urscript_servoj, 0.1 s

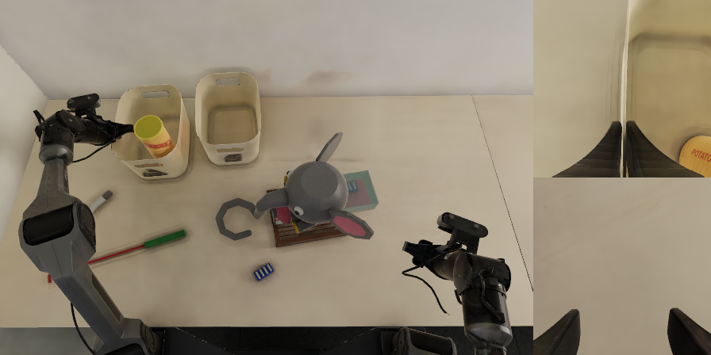R joints -12 53 -35 -2 56 10, 177 -344 161, 30 -14 -94, -40 -92 1, 57. L joints 18 125 -105 -20 50 24, 519 426 130, 48 -8 -88, 8 -99 13, 2. Camera 21 8 915, 42 1 -91, 0 -100 -1
servoj([-0.2096, 0.9218, -0.6094, -0.0384, 0.9803, 0.1823]) # right
rq_move(101) # right
servoj([0.3179, 2.1865, -1.8341, -0.3454, 0.8732, 0.4186]) # left
rq_move(249) # left

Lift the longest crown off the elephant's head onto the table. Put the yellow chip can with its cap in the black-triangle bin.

rq_move(104) # right
servoj([0.3198, 2.1904, -1.8383, -0.3352, 0.8757, 0.4183]) # left
rq_move(144) # left
